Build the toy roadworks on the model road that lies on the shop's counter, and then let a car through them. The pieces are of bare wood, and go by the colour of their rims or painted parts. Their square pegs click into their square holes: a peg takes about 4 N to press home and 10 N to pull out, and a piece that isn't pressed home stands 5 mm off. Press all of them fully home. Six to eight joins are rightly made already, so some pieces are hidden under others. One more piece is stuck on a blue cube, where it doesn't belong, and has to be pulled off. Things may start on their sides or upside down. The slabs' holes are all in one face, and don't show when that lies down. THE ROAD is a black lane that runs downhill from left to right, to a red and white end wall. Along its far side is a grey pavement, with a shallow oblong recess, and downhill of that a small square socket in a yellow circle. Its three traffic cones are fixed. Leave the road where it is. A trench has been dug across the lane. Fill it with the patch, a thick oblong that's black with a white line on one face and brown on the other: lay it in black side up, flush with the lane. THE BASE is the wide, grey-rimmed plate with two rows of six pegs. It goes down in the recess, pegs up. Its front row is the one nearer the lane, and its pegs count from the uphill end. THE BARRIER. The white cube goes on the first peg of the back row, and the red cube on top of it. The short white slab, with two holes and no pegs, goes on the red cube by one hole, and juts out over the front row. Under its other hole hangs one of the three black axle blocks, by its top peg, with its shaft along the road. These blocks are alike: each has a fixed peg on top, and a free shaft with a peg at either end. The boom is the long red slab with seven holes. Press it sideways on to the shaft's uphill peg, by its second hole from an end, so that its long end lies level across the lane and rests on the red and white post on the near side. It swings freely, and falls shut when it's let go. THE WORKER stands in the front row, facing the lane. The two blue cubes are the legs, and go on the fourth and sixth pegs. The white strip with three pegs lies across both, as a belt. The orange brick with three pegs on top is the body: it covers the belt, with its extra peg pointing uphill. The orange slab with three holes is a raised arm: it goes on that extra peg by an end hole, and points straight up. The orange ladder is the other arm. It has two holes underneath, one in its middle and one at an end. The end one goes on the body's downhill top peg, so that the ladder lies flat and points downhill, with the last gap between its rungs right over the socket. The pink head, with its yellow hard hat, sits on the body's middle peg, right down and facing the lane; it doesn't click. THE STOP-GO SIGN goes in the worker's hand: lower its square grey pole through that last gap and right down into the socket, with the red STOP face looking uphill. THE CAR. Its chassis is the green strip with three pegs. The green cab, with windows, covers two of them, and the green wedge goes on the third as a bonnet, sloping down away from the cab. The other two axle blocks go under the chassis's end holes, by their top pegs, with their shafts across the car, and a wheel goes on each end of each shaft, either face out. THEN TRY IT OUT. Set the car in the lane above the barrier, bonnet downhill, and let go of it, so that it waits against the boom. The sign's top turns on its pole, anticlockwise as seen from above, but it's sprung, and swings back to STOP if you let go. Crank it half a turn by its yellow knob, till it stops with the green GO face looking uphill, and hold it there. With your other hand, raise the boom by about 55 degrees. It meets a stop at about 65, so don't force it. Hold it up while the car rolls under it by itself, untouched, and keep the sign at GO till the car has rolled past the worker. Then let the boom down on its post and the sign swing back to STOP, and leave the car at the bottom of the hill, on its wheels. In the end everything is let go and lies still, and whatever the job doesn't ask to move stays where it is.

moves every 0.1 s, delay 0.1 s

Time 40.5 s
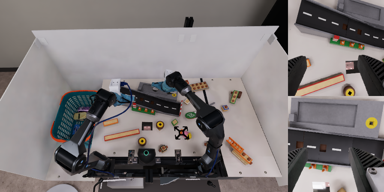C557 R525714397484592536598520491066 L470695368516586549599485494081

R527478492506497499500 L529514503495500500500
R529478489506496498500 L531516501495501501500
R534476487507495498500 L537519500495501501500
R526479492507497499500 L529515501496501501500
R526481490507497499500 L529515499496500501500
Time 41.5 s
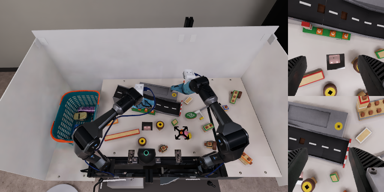C557 R550700386486587547599514504066 L495711366513593534599489493081

R531485478509496496500 L534522491497500502500
R524486484508497497500 L526517493
R521488484508497496500 L525518491498501502500
R522489481508496496500 L527519489498501503500
R525490477509496495500 L531524486498501503500
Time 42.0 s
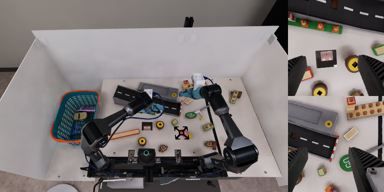C557 R561696378488584554599508510066 L505719362509595530599493492081

R519491483508497496500 L524519490
R513492487507498497500 L521519489499500502500
R510493490506498497500 L519518490500500502500
R510494491505499498500 L519518489500500503500
R508494493505499498500 L518516490
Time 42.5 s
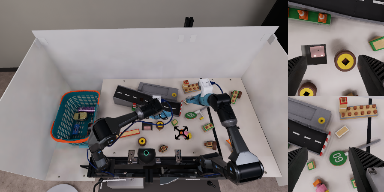C557 R568694370491580559599501514066 L514729357505596527600497491081

R506495495504499499500 L514512493500500501500
R503495498504500500500 L510510495
R501495500503500500500 L508508497500500501500
R500495502 L506508497
R500495502 L505508497
